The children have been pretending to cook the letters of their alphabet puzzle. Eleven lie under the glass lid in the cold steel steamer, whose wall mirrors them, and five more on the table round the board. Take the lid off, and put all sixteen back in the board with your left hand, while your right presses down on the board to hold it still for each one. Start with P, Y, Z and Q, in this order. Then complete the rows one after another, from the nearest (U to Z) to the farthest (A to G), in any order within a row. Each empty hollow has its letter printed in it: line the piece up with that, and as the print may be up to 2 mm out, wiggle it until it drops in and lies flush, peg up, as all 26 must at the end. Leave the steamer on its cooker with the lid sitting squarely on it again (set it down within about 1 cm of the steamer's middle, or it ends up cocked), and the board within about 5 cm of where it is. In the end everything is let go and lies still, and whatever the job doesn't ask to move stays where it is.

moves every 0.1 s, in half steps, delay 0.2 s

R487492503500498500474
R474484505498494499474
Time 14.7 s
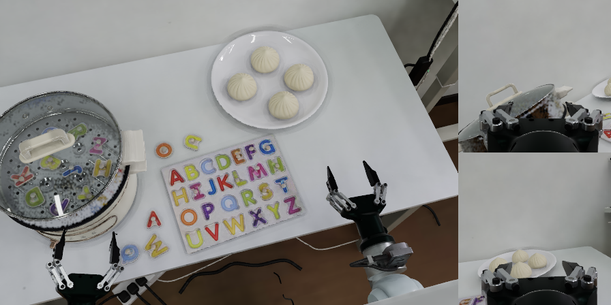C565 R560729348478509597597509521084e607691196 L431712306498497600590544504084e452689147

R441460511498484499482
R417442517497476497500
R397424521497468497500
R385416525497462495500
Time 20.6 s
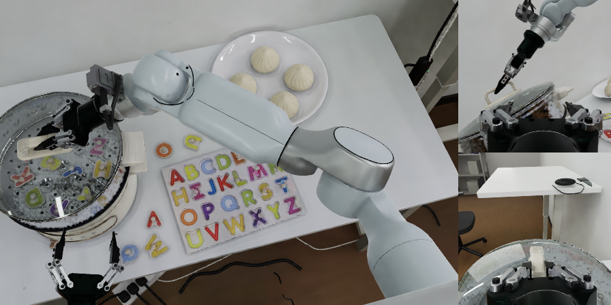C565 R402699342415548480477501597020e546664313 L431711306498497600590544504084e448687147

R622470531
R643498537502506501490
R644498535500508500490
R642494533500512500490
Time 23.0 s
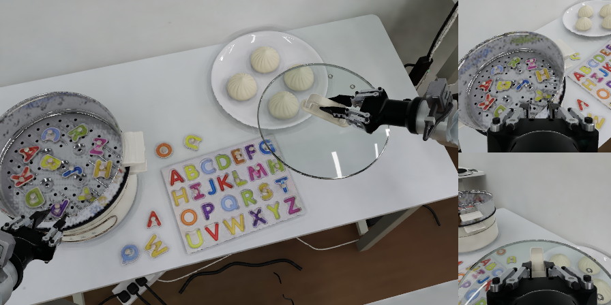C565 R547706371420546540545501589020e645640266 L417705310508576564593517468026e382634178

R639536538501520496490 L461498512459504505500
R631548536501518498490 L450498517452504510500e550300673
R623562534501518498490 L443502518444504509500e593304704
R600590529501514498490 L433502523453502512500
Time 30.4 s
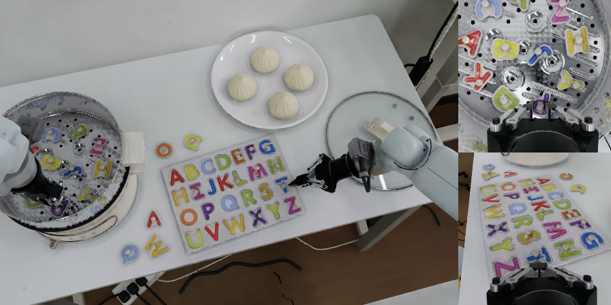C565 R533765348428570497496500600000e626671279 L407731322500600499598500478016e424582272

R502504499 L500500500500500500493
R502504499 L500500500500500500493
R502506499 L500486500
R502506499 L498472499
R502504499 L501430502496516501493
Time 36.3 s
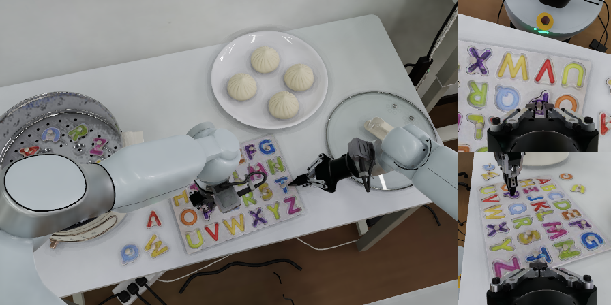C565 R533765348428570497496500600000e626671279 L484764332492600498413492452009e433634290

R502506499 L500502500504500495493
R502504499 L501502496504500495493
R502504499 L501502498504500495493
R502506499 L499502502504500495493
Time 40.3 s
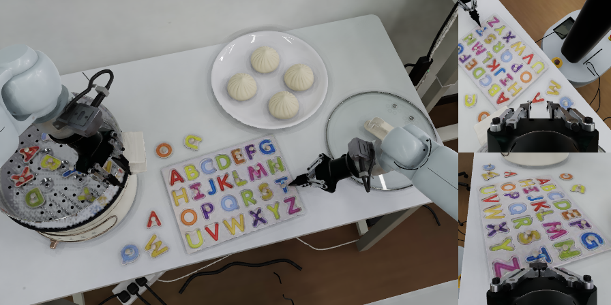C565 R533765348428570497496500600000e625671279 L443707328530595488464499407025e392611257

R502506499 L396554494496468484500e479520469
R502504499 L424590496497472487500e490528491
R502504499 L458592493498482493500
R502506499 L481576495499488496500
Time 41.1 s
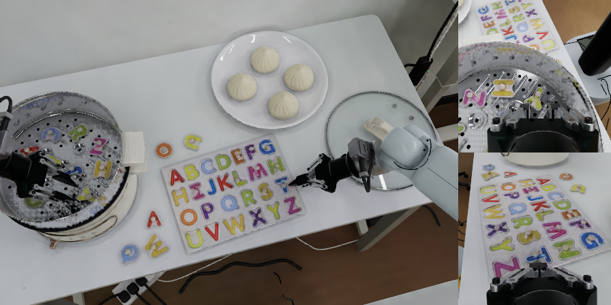C565 R533765348428570497496500600000e625671279 L417724327546589498495501400025e385620247

R502506499
R502504499
R502504499
R502506499
R502506499
R502504499
R502504499
R502506499
R502506499
R502504499
R502504499
R502506499 L509502498
R502506499 L518506497
R502504499 L526510495
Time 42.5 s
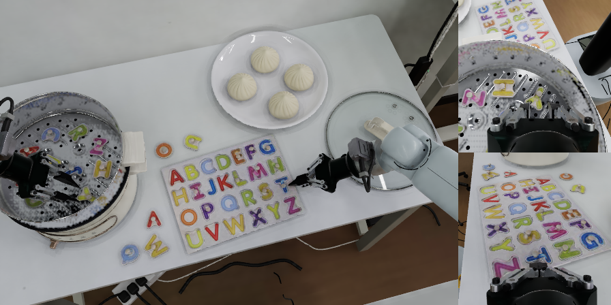C565 R533765348428570497496500600000e625671279 L417725327547588498495501400025e385620248

R502504499 L526512495
R502506499 L522514496
R502506499 L518516495
R502504499 L510516494
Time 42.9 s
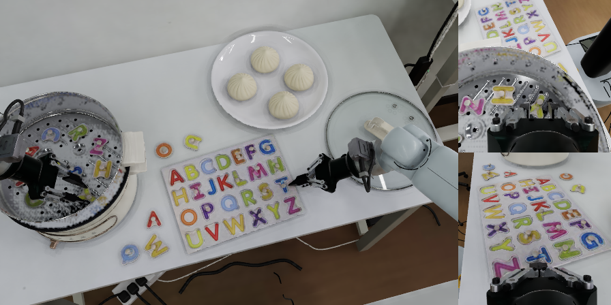C565 R533765348428570497496500600000e625671279 L422727327547588499495501400025e385620248

R502504499 L505514495
R502506499 L501512498
R502506499 L500508500
R502504499 L498506499498500499475
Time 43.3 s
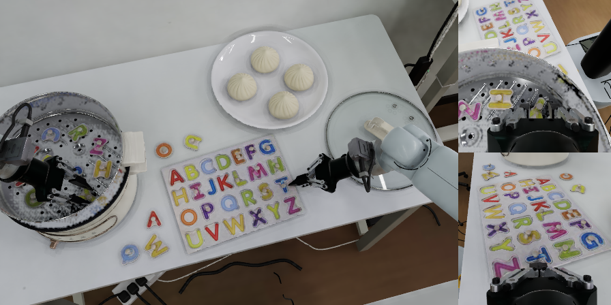C565 R533765348428570497496500600000e625671279 L424729327547588499495501400025e386621248

R502504499 L500504500498500499475
R502506499 L501502498500500500486
R502506499 L501502498500500500493
R502504499 L501500496500500500493
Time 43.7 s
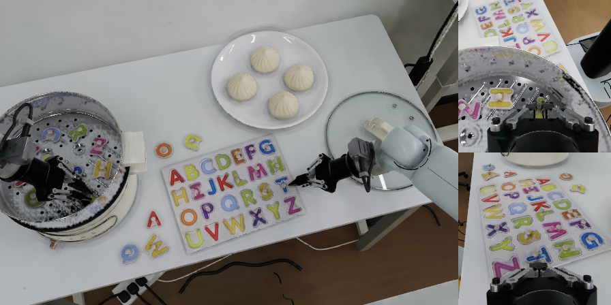C565 R533765348428570497496500600000e625671279 L423730327547588498495501400008e386622249

R502504499 L499500498499500502493
R502506499 L499486498
R502506499 L498470499
R502504499 L499430502500496506493
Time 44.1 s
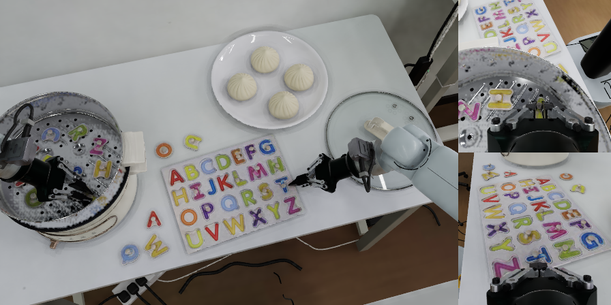C565 R533765348428570497496500600000e625671279 L424730327546589498495500400008e386621249

R502504499 L499398504501492511493
R502506499 L503380482503488518493
R502506499 L504382454502486523493e484418421
R502504499 L514430411500486523493e478440399
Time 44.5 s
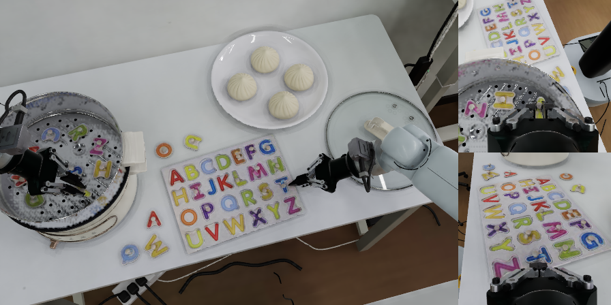C565 R533765348428570497496500600000e625671279 L423719326543591498498499400008e385615245

R502504499 L516480382501484521493
R502506499 L515550384499482512493
R502506499 L519586410500482506493
R502504499 L512618441499480498493
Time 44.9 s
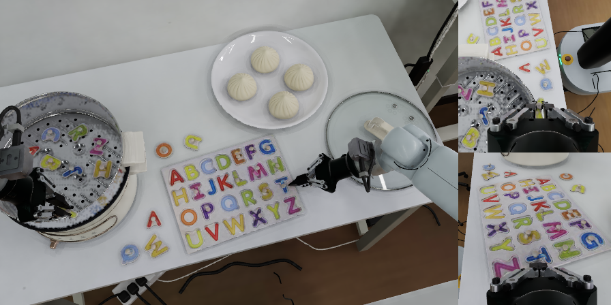C565 R533765348428570497496500600000e625671279 L423707309525597504514500401008e379606225

R502504499 L513632462499480487493
R502506499 L506638477501480482493
R502506499 L499640481504480478493
R502504499 L496636484504482478493
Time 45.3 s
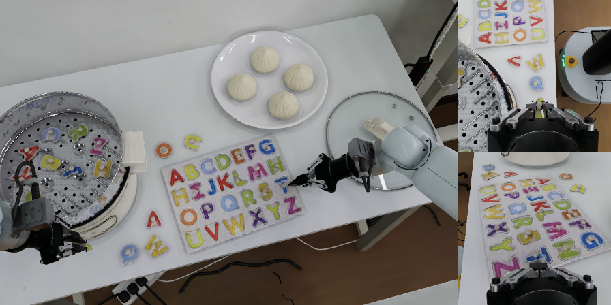C565 R533765348428570497496500600000e625671279 L426729300528595510527502404008e377614218

R502504499 L494636484503482480493
R502506499 L494608490504488486493
R502506499 L494584490500494492493
R502504499 L496550499e508512538
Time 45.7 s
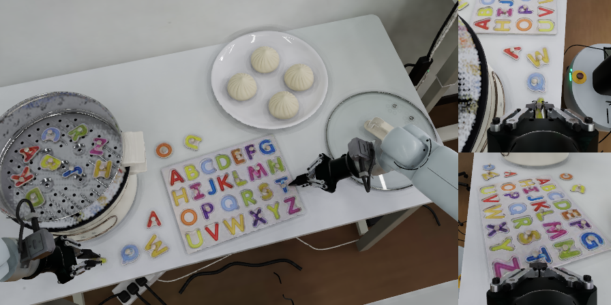C565 R533765348428570497496500600000e625671279 L426755298541590518539501408008e377624223

R502504499 L496530499e508500533
R502506499 L496512501499500502518
R502506499 L496502505501498502518
R502504499 L496500505502498501515
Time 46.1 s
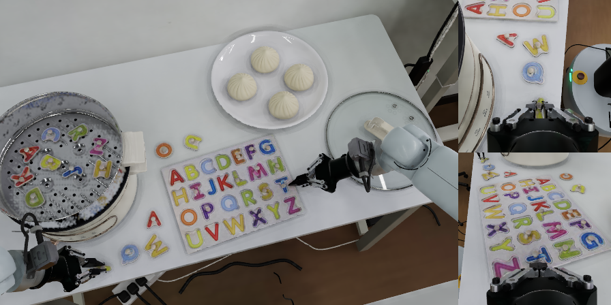C565 R533765348428570497496500600000e625671279 L426765296543588518540499408009e378628229

R502504499
R502506499
R502506499
R502504499
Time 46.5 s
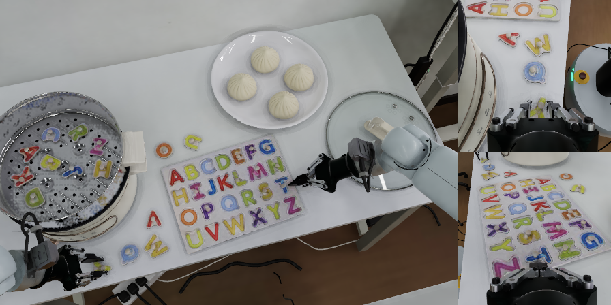C565 R533765348428570497496500600000e625671279 L426765297543588519541500409025e378628229

R502504499 L500484500
R502506499 L501470498
R502506499 L501472498500482500500
R502504499 L502482494500464500500
R502504499 L505490489500450500500
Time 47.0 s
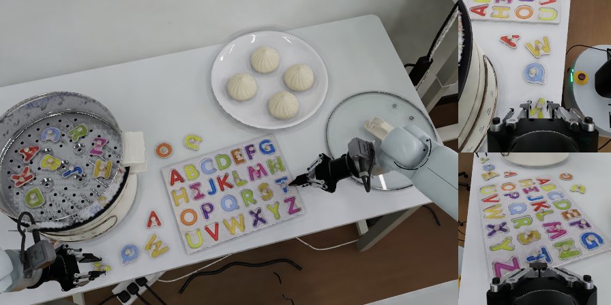C565 R533765348428570497496500600000e625671279 L425763297543588519541500409025e377627227

R502506499 L509492490502444501500
R502506499 L512496487501442498500
R502504499 L513498483499442498500e499502473
R502504499 L510498486501442498500e499500489
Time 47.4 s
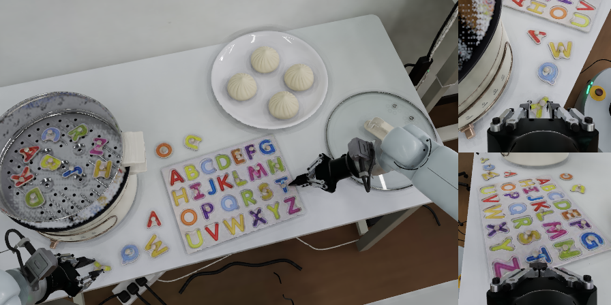C565 R533765348428570497496500600000e625671279 L424760296532589533570502429025e376626216

R502506499 L511500484501444498500
R502506499 L508500486501448498500
R502504499 L511500484498454499500
R502504499 L509498488498468499500e501498525
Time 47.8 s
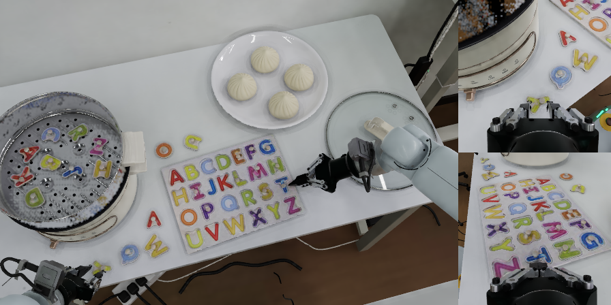C565 R533765348428570497496500600000e625671279 L423760294513589545595501470025e375628212

R502506499 L513498491501482498500e502492530
R502506499 L503498497502492501500
R502504499
R502504499
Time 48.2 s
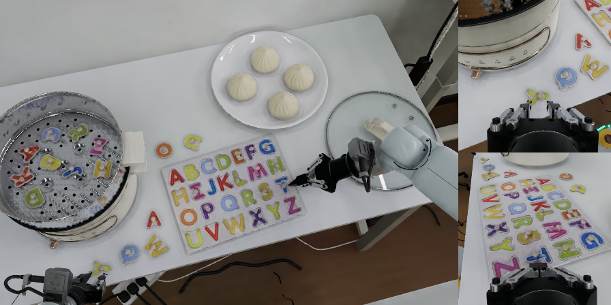C565 R533765348428570497496500600000e625671279 L424760292504589546600500491025e376628215

R502506499
R502506499
R502504499
R502504499
R502506499
R502506499
R502504499
R502504499
R502506499
R502506499
R502504499 L503504505
R502504499 L505506512
R502506499 L503512518
R502506499 L501514519e506496545
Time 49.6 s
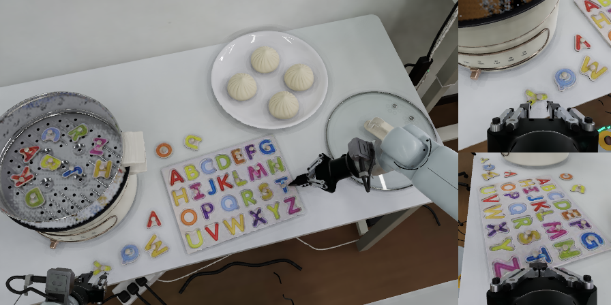C565 R533765348428570497496500600000e625671279 L425760293503588546600501492025e376628217

R502504499 L500516516e508494548
R502504499 L498516514
R502506499 L498514508
R502506499 L500514500
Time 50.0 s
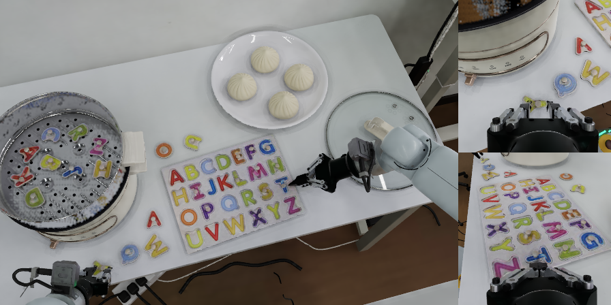C565 R533765348428570497496500600000e625671279 L426763296503588547600501492025e377628225

R502504499 L501512498e506494522
R502504499 L500508500e505492526
R502506499 L498504501498502499475
R502506499 L498502501500500500475
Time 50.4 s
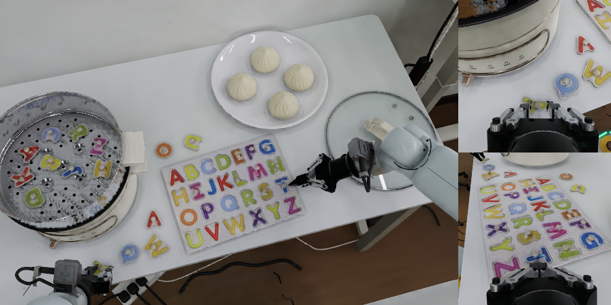C565 R533765348428570497496500600000e625671279 L426765297503588546600501492025e378628228

R502504499 L498500501500500500485
R502504499 L501502498500500500493
R502506499 L501502498500500500493
R502506499 L501502498500500500493
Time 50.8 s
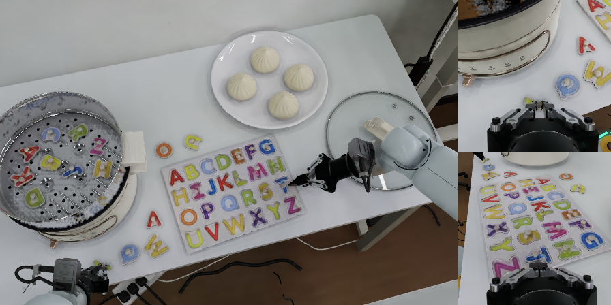C565 R533765348428570497496500600000e625671279 L426765297503589546600500492008e378627230

R502504499 L501486498
R502504499 L500472500
R502506499 L523448513500508500493
R502506499 L549432520500518500493
R502504499 L589450537501528498493
R502504499 L618480545501534498493
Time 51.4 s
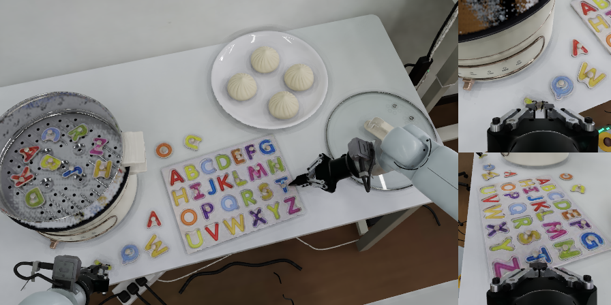C565 R533765348428570497496500600000e625671279 L429759297505589545599501488008e378624229

R502506499 L634496547499542498493
R502506499 L632502542496546499493
R502504499 L626500547498548499493
R502504499 L628498548498550499493
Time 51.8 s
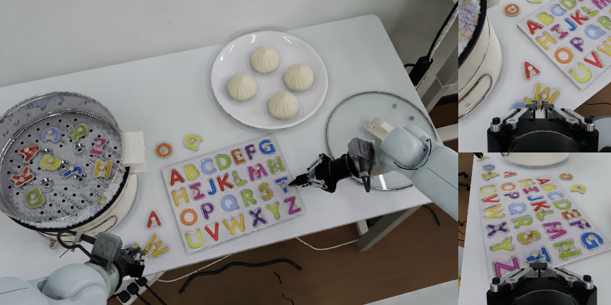C565 R533765348428570497496500600000e625671279 L452755305518590541593499462008e384622244

R502506499 L624498546498550501493
R502506499 L626498549498550499493
R502504499 L625498551498550499493
R502504499 L623500552498548501493
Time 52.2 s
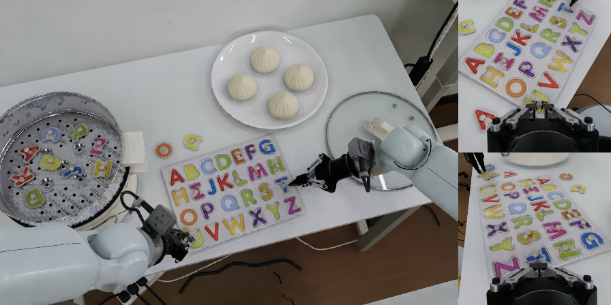C565 R533765348428570497496500600000e625671279 L478755313531590529573497432008e397622265

R502506499 L624500553499544502493
R502506499 L624498553499542502493
R502504499 L621502550499536502493e597528554
R502504499 L618502553501530502493e594538544
